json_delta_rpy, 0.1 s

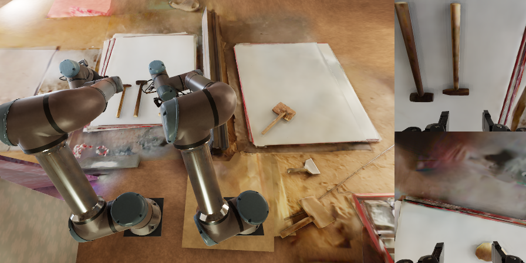R 597 141 114, 1 -5 -100, -22 97 -5, 59. L 712 516 218, 56 0 -83, 0 100 0, 42. Camera -133 -41 1069, 51 2 -86, -1 -100 -2

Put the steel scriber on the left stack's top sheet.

{"right": {"position": {"x": -15.8, "y": -23.8, "z": 6.2}, "rotation": {"roll": -0.1, "pitch": 0.3, "yaw": -2.9}, "grip": 0.25}}
